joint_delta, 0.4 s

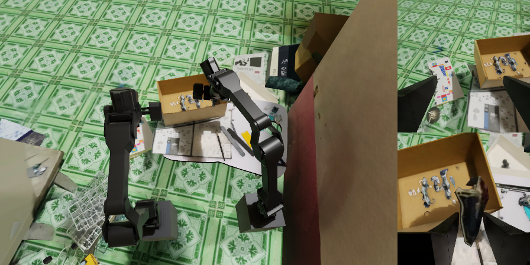R joints 24 116 112 -61 11 29, 453 -63 189, 45 0 -89, -11 -99 -6, 29. L joints 0 69 73 -43 -1 1, 353 235 292, 77 2 -64, 0 -100 -2, 86. Camera -119 43 971, 46 -3 -89, -8 -100 -1

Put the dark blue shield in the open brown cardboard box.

R551709690568503414496
